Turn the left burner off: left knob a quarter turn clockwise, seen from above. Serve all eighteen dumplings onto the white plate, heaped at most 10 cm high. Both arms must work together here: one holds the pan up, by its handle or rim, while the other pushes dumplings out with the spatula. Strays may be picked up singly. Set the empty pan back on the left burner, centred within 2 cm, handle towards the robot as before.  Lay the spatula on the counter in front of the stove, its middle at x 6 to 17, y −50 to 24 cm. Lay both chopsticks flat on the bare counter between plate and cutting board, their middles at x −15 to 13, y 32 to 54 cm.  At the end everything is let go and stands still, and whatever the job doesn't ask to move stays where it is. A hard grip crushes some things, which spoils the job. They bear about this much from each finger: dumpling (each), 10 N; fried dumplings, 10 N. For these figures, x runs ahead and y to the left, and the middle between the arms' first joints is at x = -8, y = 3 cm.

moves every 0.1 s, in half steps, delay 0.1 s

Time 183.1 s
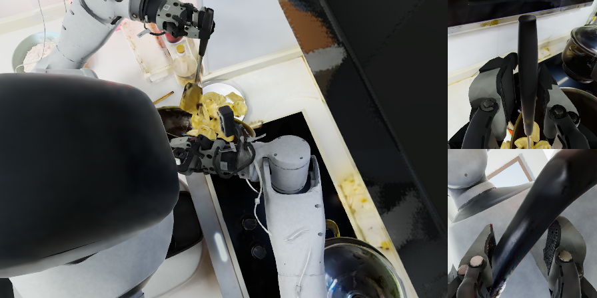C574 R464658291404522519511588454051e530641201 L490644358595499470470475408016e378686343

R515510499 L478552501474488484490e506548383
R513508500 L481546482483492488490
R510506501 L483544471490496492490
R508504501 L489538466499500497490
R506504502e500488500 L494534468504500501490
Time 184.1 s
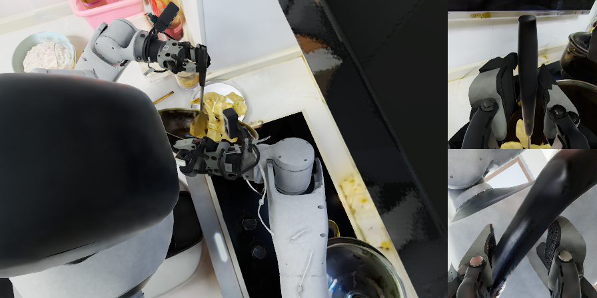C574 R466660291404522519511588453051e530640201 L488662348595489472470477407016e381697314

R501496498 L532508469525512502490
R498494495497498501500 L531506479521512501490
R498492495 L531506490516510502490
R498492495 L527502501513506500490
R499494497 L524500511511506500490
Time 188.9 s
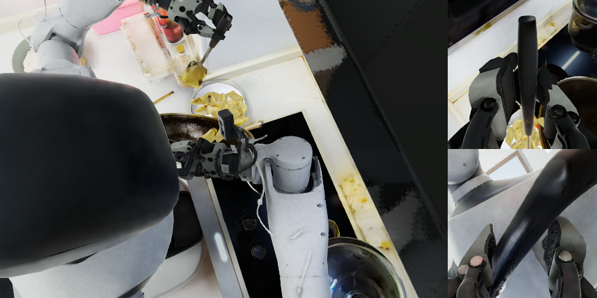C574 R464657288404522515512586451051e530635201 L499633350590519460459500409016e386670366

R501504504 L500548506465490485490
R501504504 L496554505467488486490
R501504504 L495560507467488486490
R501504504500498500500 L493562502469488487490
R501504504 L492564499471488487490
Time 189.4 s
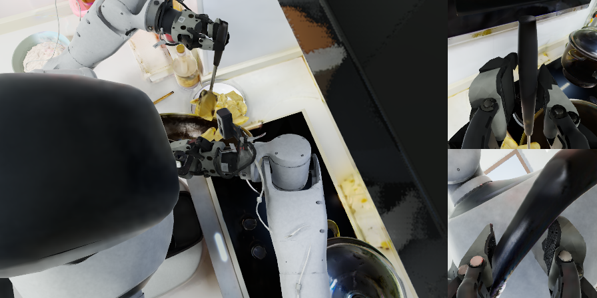C574 R463657288403522514512586451051e530635202 L498646352594496467467479408016e381687345

R501504504 L492556487480492491490
R501504503 L495550479487496495490
R503504503 L495540473495498496490
R503502503 L496534471
R503502503 L492524476506498496490
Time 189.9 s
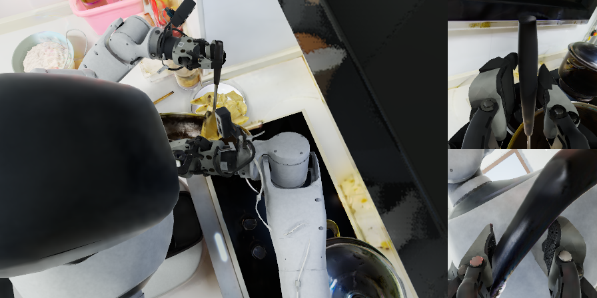C574 R463658289403522513513586451051e530635203 L497659348595487473470471409016e379695325

L488518481513498492490
Re499490504 L486508491516496491490
R501498503498500499500e498488506 L487504495515496493490
R501492504 L495500507515496495490e494496498
R502492505497500501500 L503498514511498498490e493494519
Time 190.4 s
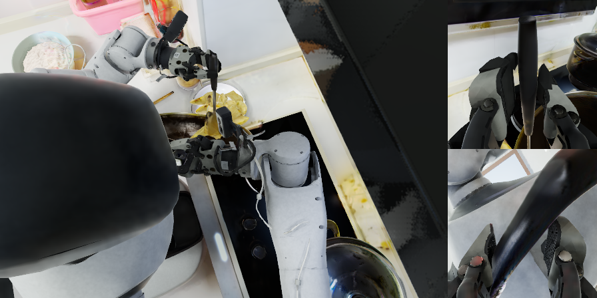C574 R464658289403522513513586451051e530635204 L494662345595484473471485406016e380696316

R501490504 L511500517510502501490
R501490504497500501500 L519496519512504502490
R499490504 L522494521512504502490
R499490504 L522494521512504502490e504488567
R499490502497498501500 L523494519512506502490e500480570
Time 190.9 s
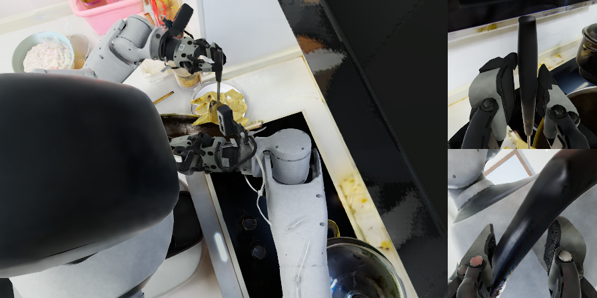C574 R464657290403522513512585449051e530634205 L498661350595488470469494405016e381696326

R501490503 L524496517511506504490
R501494503 L519478507508504503490
R501496503 L512462496
R499496502 L503446480
R500496500 L496436469e487472538
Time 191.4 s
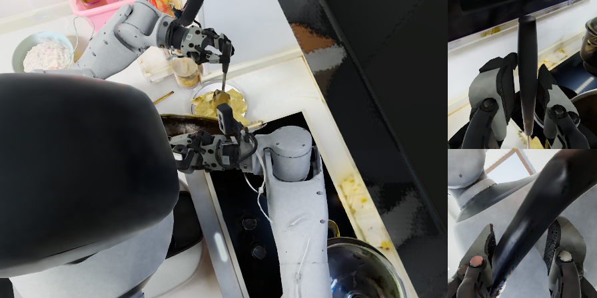C574 R464656291403522512513585448051e530634206 L502656352594492466466499406016e382691340

L485444476506502506490e477462541
L479460488510502512490
L470484513517498519490
L460504528520496526490
L455514541521494531490
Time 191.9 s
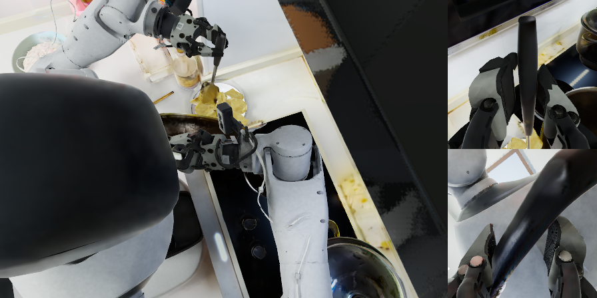C574 R464656291403522512513585448051e530633206 L497646350594505466466503406016e377682349

L454516545523494532490
L455516543521496529490
L461512539518496526490
L472510530514496520490
L477508522512498515490e508496513
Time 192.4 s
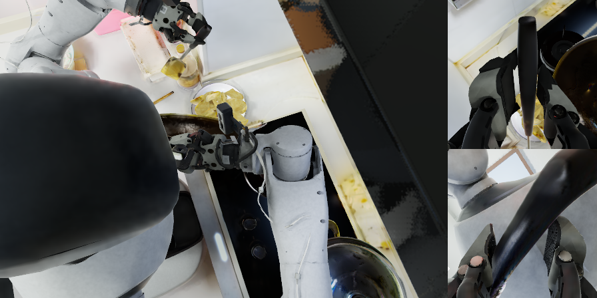C574 R464656291403522512513585448051e530633206 L486650360590534473467511406016e372671355

L479508518510498514490e510500512
L484500515507498509490
L486500514507498509490
L489504513506500508490
L493504508502500505490
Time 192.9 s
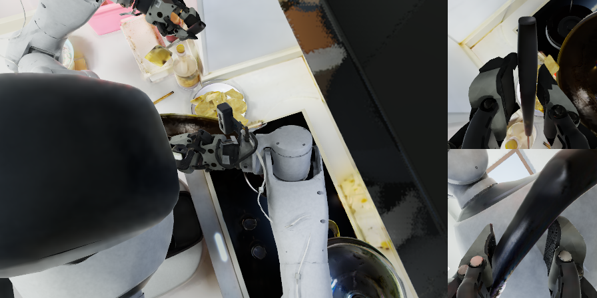C574 R464656291403522512513585448051e530633206 L481651364586546477467515407016e372669357

L494504506502500505490
L492504506504500506490
L491504507504498506490
L491504507504498506490
L496502505
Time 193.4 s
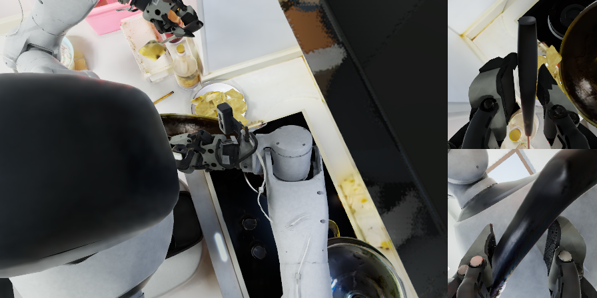C574 R464656291403522512513585448051e530633206 L479652366584551479467516407016e372667358

hold
hold
hold
L518500498494494498490
L536500496491488495490
L572500488487480489490
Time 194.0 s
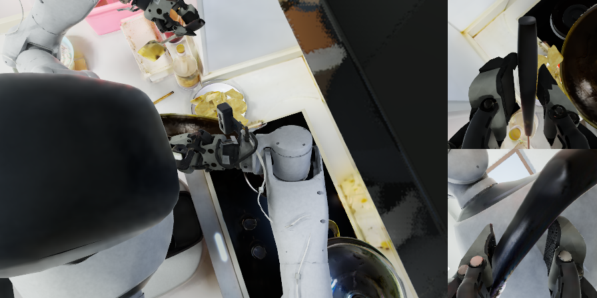C574 R464656291403522512513585448051e530633206 L481652367584550481470515406016e373666359

L599500485482472485490
L614502479481474482490
L620502479480474480490e545488541
L619506477479474482490e555472554
L618506472480476484490
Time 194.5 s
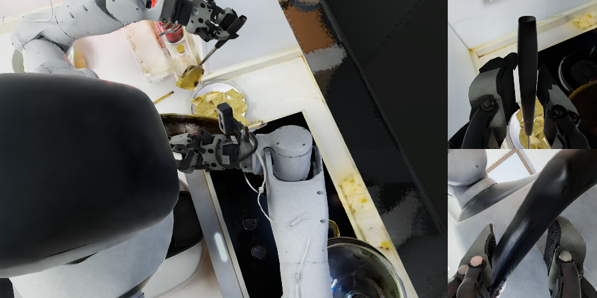C574 R464656291403522512513585448051e530633206 L508652365594534499499499400016e381661367

L608510473484478490490
L597512473489478494490
L584504479495478496490
L574502484501480496490
L568504493508478496490
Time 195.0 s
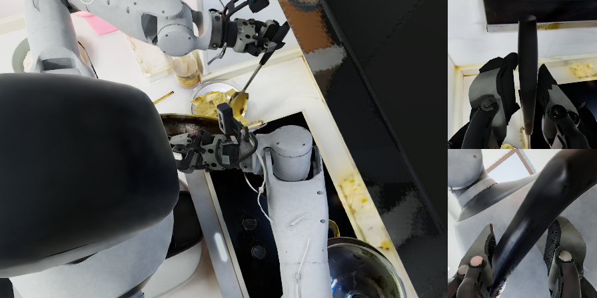C574 R464656291403522512513585448051e530633206 L533651359596524516520484403016e401631381

L569516486510478497490e635392480
L548542483505488498490
L528568487502496501490
L507582498
L499578497
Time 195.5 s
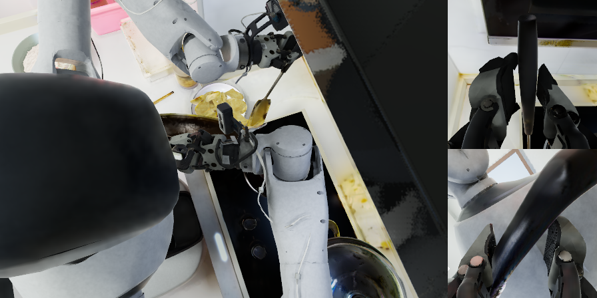C574 R464656291403522512513585448051e530633206 L545659358593520530533487406016e425610379

L494568500
L494558500
L489538507
L485526512
L481512519e482496502
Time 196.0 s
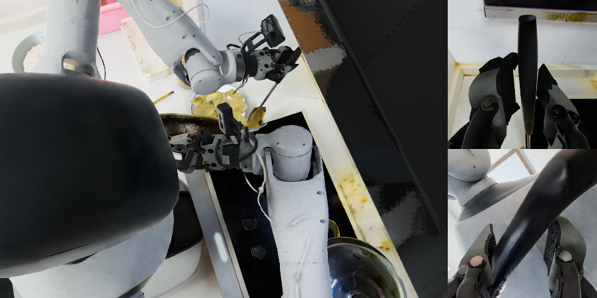C574 R464656291403522512513585448051e530633206 L544673358593521530533487406016e430614380

L475504521e474494501
L477496524
L477496524
L479494522
L480492520
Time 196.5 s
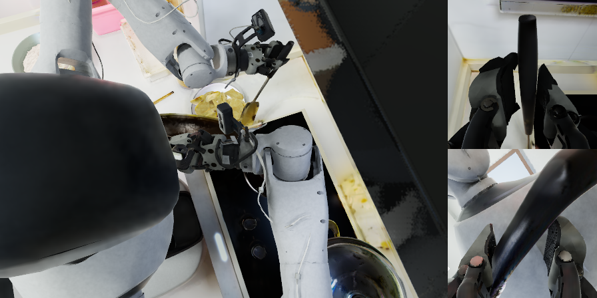C574 R464656291403522512513585448051e530633206 L538674363593521529532487406016e423614381

L489482513
L496472505
L502452501
L504438499
L503418510
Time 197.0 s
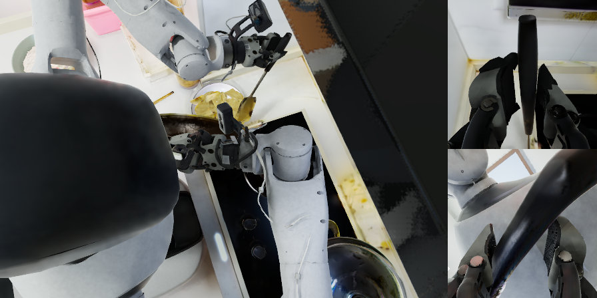C574 R464656291403522512513585448051e530633206 L536668365593522530533487406016e415614381

L498408523
L481408523500504494490
L464414517499510491490
L430436488495524485490
L403446463492536480490
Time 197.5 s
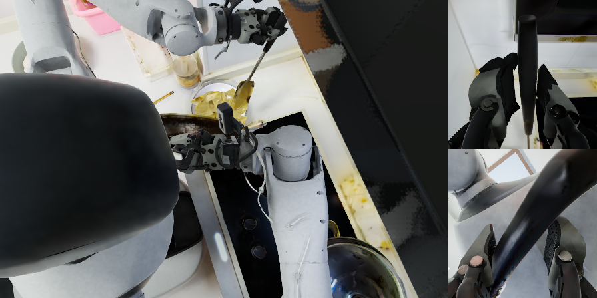C574 R464656291403522512513585448051e530633206 L532650368595521524527486405016e399615378

L380458472498538489490e377368380
L373466493501534496490e384396373
L407476511513524511490e425436401
L446488515522520523490
L464488511527522527490
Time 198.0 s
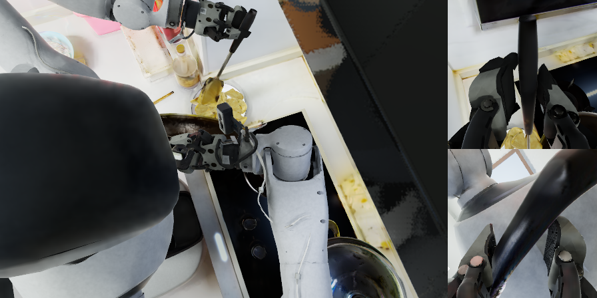C574 R464656291403522512513585448051e530633206 L510644361597522493496489401016e379595357

L468486512530522528490
L469486510530522528490
L469488510528522529490
L469490508526520528490
L473490510527520527490
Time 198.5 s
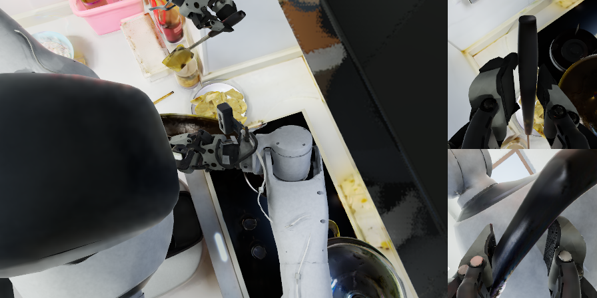C574 R464656291403522512513585448051e530633206 L501642362585550482475508404016e378588349

L480494508521516518490e507492498
L487494506513510511490e502502505
L494496500504504506490
L502496501
hold
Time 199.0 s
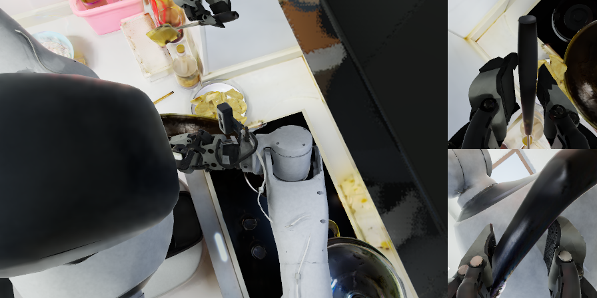C574 R464656291403522512513585448051e530633206 L497640364576563481464516408016e380586347

hold
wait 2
R499500497 L489510502494498498490
R498500495 L476520502491494497490
R496502488 L450546503480486495490
R493502483 L432562505473480492490
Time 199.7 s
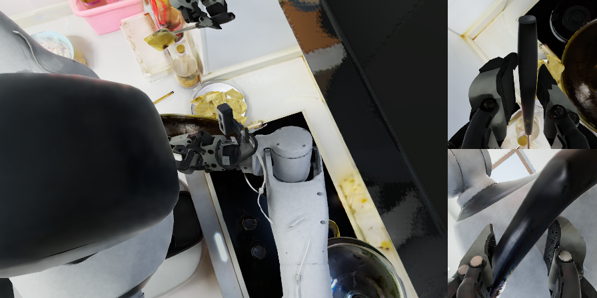C574 R464656290403522512512585448051e530633205 L494644364577561481467512406016e376588346

R494498481 L421576508469474491490e431550467
R496494482 L419580507467470490490e434550459
R503474486 L423580500468470489490
R508458488 L428578500468470489490
R516444491504500499500 L442574496468472489490
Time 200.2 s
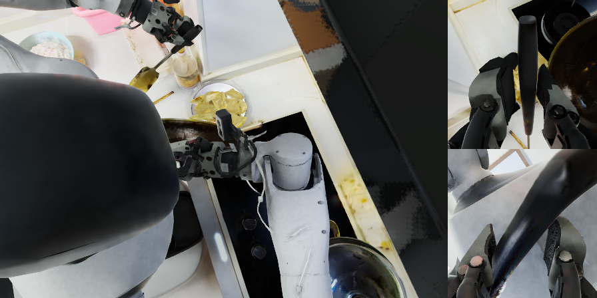C574 R464653286403522512512584448051e530632201 L475663366586549486490489401016e363597338

R521442495505502498500 L455570496470474489490
R526466505507512492500 L470576496472472494490
R527492514511518487500 L480582497475468499490
R524524517514522484490 L489586494475470499490
R517538517517524483490 L492586493473468499490
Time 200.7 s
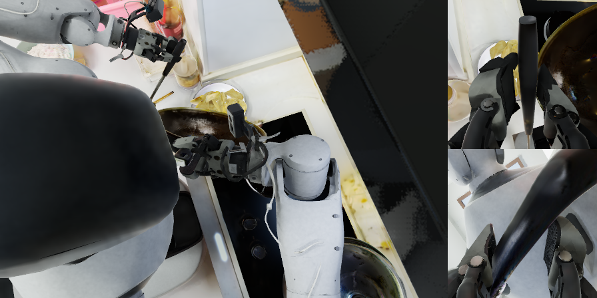C574 R469646288406526522513587452051e529628196 L465683367590543500516467407016e358604337

R518546515517526483490 L493586491471468498490
R517546512515526482490e499532451 L493584489469470497490
R512548508515526482490e495534447 L494580487469470497490
R511546506517526483490 L496576482468470499490
R506550506517524483490 L497570471470468500490
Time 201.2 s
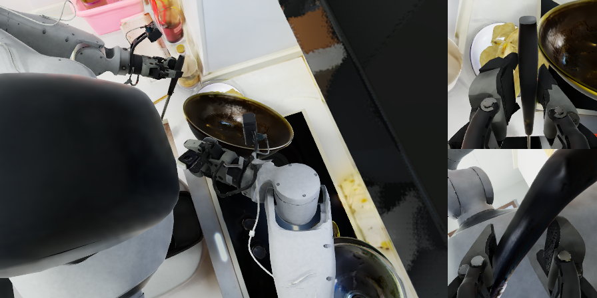C574 R474659293419536547517590461049e529634184 L463704366588544516540446426016e360613348

R507556511518526481490 L498568465471468503490
R503560514518526481490 L498564457470470502490
R501560515515526482490 L498562459470470500490
R500560513515526482490 L495562460470470502490
R500560511518526481490 L495564462470470502490
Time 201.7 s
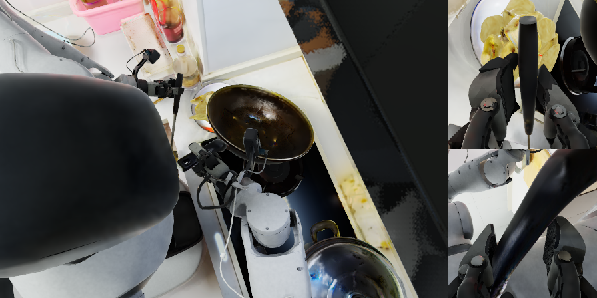C574 R476673298439539569524592469049e526640174 L461721359581551530559432457016e365625360

R499556508518526481490 L496558463471470503490e551562554
R498552506517526483490e484548473 L497556461473472505490e556560552
R495552502517524483490e485550478 L501550456473474510490
R494550504517524483490 L506542453473474511490
R495552507518526481490 L512534449472474513490
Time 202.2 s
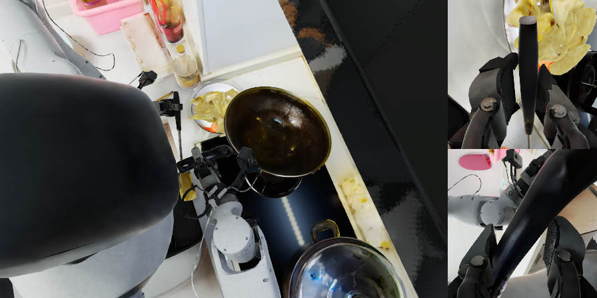C574 R479687302464536586532592475049e523650168 L459736350566565537572431493016e374641369

R495554507518526481490 L511532451472472513490
R493556508518524481490 L513528452472472513490
R488556510517524483490 L512526453474474514490
R485552512519524483490 L512516466480482508490
R489552513517524483490 L511508476488488504490
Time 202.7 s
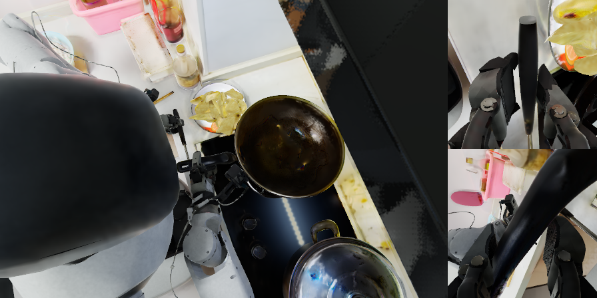C574 R482701304492527596540589478049e520663169 L459745338547582533580445524016e368658359

R490538509513516488490 L506504489495494502490e491522478
R489522507508508490490e483544513 L506498494e493510485
R494504506507504492490e488526504 L504496499
R504492506506504494490
R506486506506502494490
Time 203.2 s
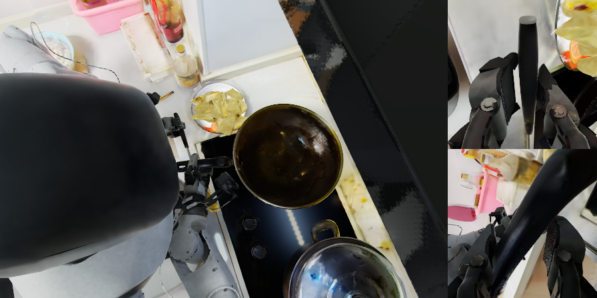C574 R480710305504522598543588479049e517674173 L460746336544584532580447530016e366662355

R504484506505500493490
R504484506505500493490
R504484506505500493490
R503486503506502496490
R501492503
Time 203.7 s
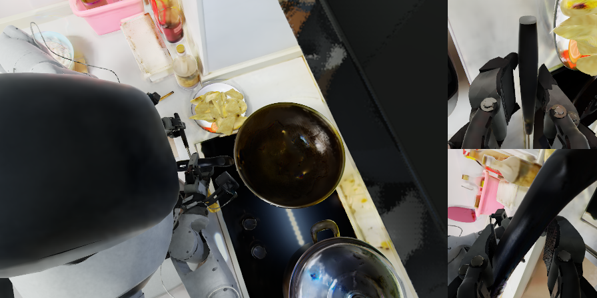C574 R481709306505520598545587480049e517674173 L460746336544584531579447530016e366662355

hold
hold
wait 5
R497504497 L501508498
R496510494 L501516496
R491526490 L502528494
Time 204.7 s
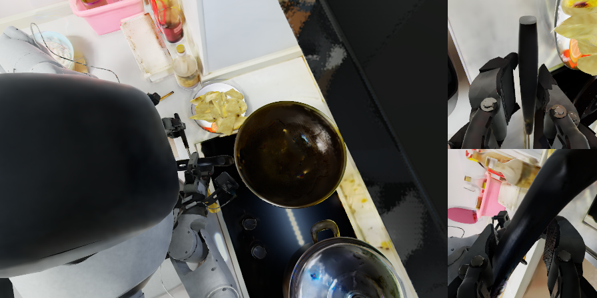C574 R481708306505518598545587481049e516674174 L460747336544584531579447530016e366663354

R488540485499500502490 L502536494
R490544486 L501530496
R493540489 L503520499
R498532493 L502510501
R497524497 L502504501
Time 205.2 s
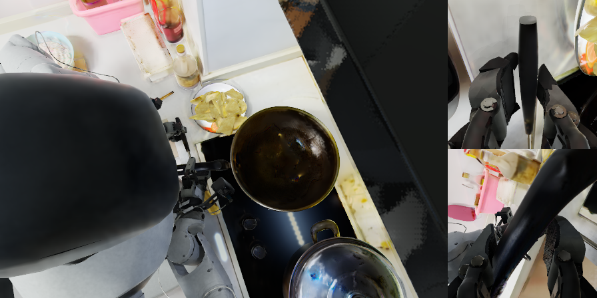C574 R478714304505518598545588482049e515677173 L460753335544584531580447530016e367667352

R499516497497500501540 L502502501501498498517
R501510498499500502540 L502502501501498498517
R499514496497502503532 L497494501502500494515
R500520494495502502512 L496486505503500491500
R496524492493500502500 L487470506507500481500
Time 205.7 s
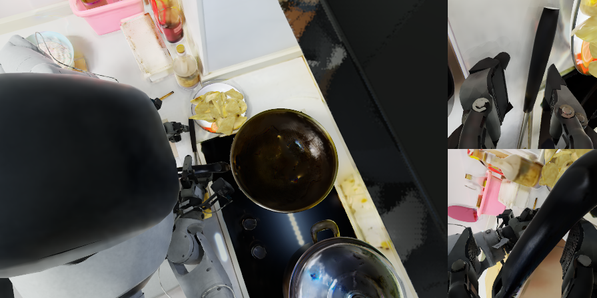C574 R478714305505515599546588484090e515677173 L461752335547582532577444530032e366666351

R496524492492500504500 L485456507512500472500
R497516480495500502500 L474464508515498471500e471462485
R498508470 L471476511515494471500e468476470
R495496454 L467492516516490472500
R494488445 L467500516518490474500
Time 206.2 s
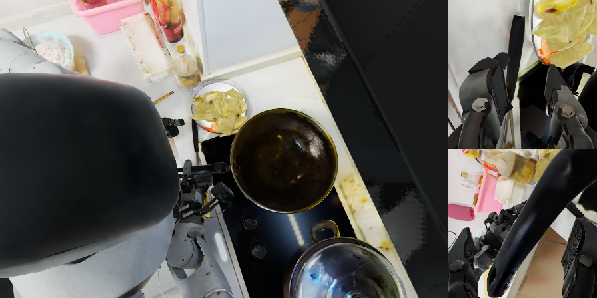C574 R478716300505517598545587482091e514676170 L459742338566561543557421524032e361659349

R496494458 L475506510512492485500
R497496467e483486460 L480506508508494488500
R497492467e483486460 L486498510510492484500
R497494467 L483502511509492486500
R497496473 L488502509507494487500
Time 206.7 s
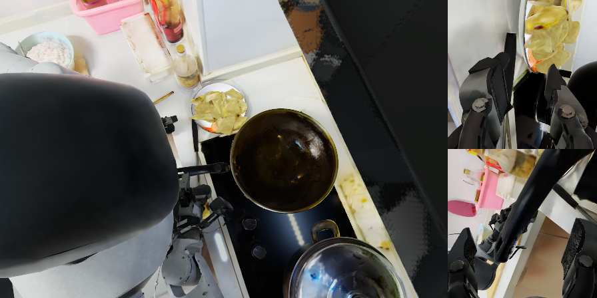C574 R478713291505517598545587482091e511672160 L454742341572544553542411518032e358661342

R497496484 L492502506505496493500e494508476
R498496489 L492500506507496492500e493510472
R496498488 L488500509508494488500
R496498488 L486502510508494488500
R495498490 L488500509507496487500
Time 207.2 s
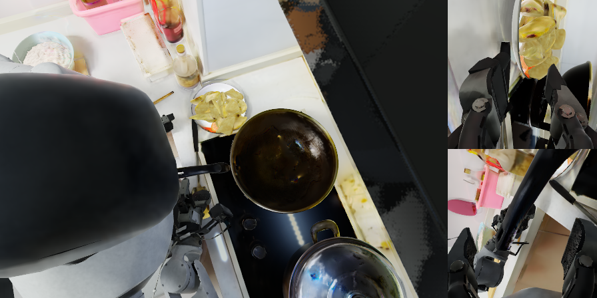C574 R477713287505517598545587482091e509669156 L452741343574533559532406514032e356664336

R496496492 L492502506505496491500
R498498495 L492502506505496493500
L493500508506496489500
L494502506504496495500
R496500499 L497502503
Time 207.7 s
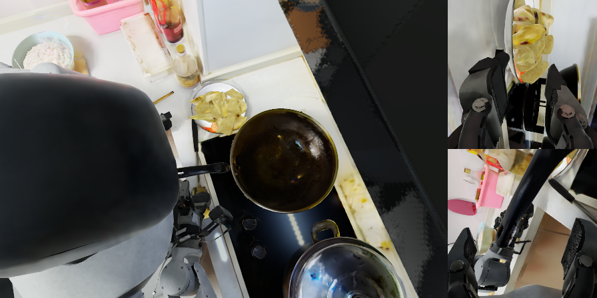C574 R477713286505517598545587482091e508668155 L450741344574524562523403510032e356667332

R496500499
hold
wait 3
L500504500497504503500
L500504500492508506500
L503502499483516511500
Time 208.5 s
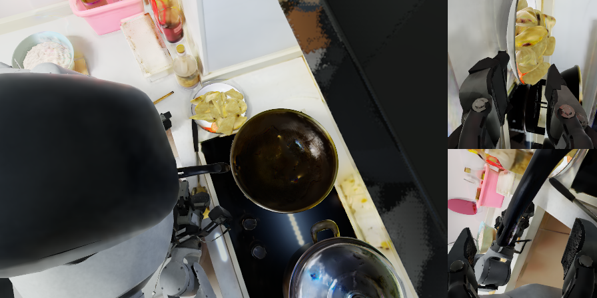C574 R477713286505518598545588482091e508668155 L450742345574526561524404512032e357665334

L504504499478522515500
L505502498476526519500
L506500496477528522500
L506498494479528524500
L506498494480526527500e566426596
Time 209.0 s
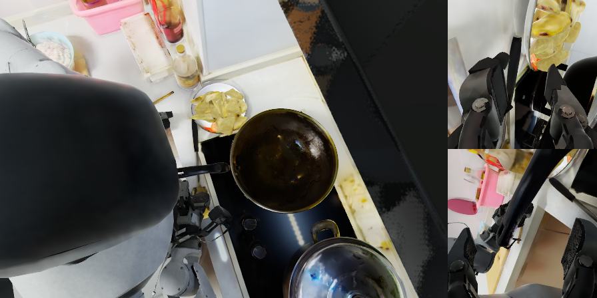C574 R477713286505518598545588482091e508668155 L450743344577550539543413524032e364652355

L510498491482522527500e577434587
L512498490485520529500
L519502483491518531500
L523506476495516532500e570472542
L532512471498512535500e575494533
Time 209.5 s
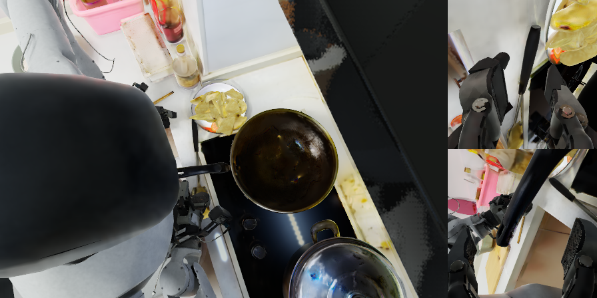C574 R477713286505518598545588482091e508668155 L452744343565574520569432525032e388638377

L538516477502506537500
L546520459505508540500
L555516458507506539500e712520525
L558508457507506534500e705514503
L554500462511508534500
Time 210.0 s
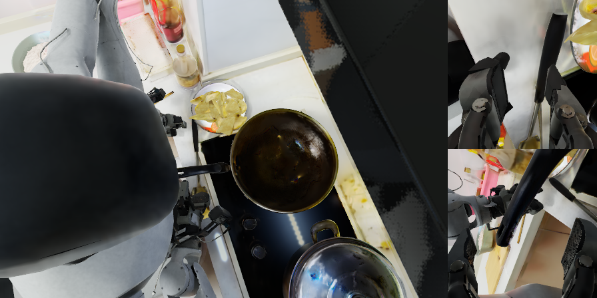C574 R477713286505518598545588482091e508668155 L460749336533592522590462522032e419641384

L548498462511502534500
L549496458509500533500
L537496467505500523500
L529496479504500512500
L512498491502500505500
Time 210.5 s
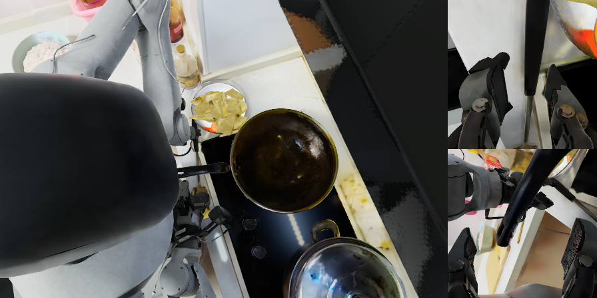C574 R477713286505518598545588482091e508668155 L468749329506595529597487520032e448644377

L508500494
hold
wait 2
L502504501
L501508503
L501512504
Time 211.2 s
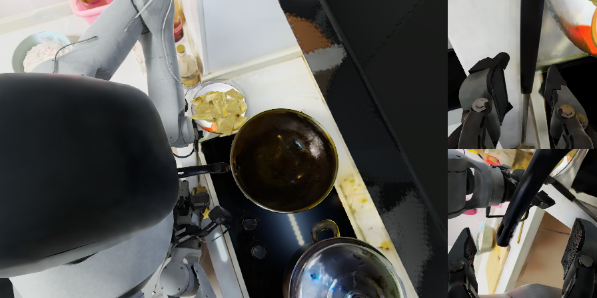C574 R477713286505518598545588482091e508668155 L470749328505595530597488520032e451644376

L501512504e515496493
L501512504e518494492
L504510506
L502510505
L502510505
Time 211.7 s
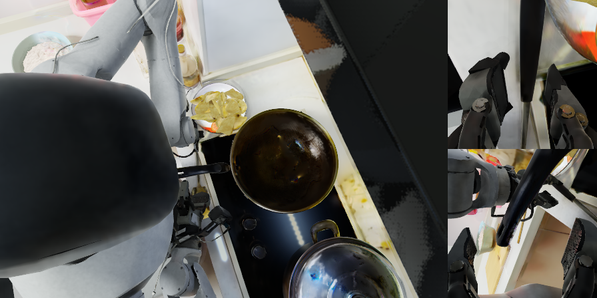C574 R477713286505518598545588482091e508668155 L470752329505595530597488519032e453644375

L501512504
L501512503e513500492
L501512503501500503500e515498493
L502510505
L502508505
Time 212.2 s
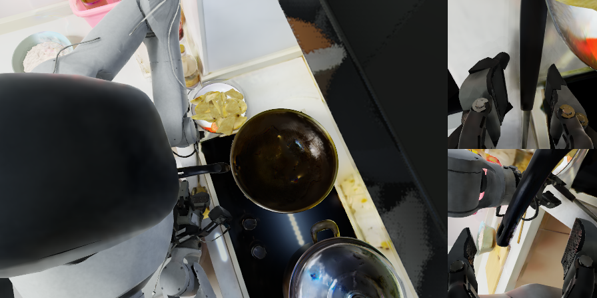C574 R477713286505518598545588482091e508668155 L470755330505595530597489520032e454644374

L496506501
L492504497
L489502496
L487500495
L487500495
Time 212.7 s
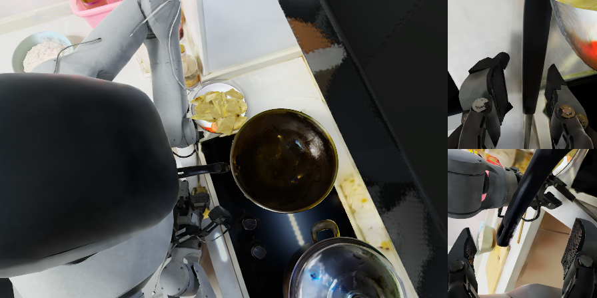C574 R477713286505518598545588482091e508668155 L469756330505595530597489520032e454645374

L487500495
L489500496
L487500495e510494495
L487500495e513494494
L489500496
